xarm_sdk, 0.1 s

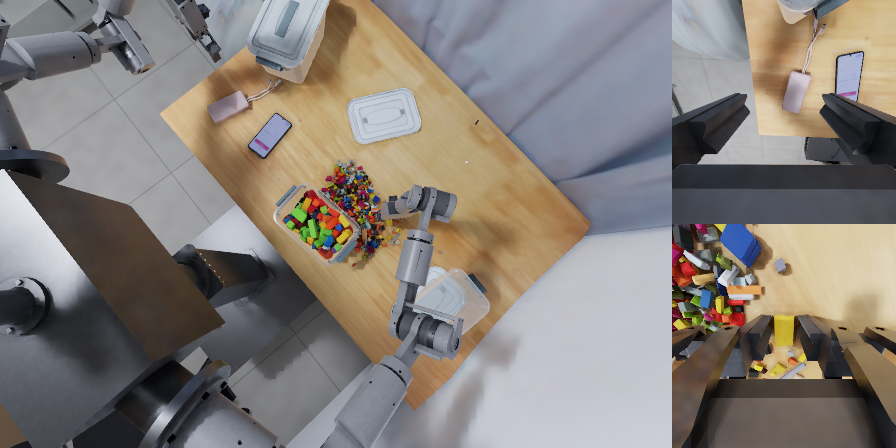R 517 -220 14, 0 0 -100, 83 -56 0, 31. L 396 491 261, -1 4 -100, 2 -100 -4, 74. Camera 263 -215 1100, 9 9 -99, 75 -66 1
right.set_servo_cartesian([517.0, -219.5, 13.7, -179.9, -0.1, 55.9])
right.set_gripper_position(358)
left.set_servo_cartesian([395.6, 491.4, 260.7, -177.6, 0.3, 1.3])
left.set_gripper_position(850)

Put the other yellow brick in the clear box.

right.set_gripper_position(356)
left.set_servo_cartesian([395.6, 491.4, 260.6, -177.6, 0.3, 1.3])
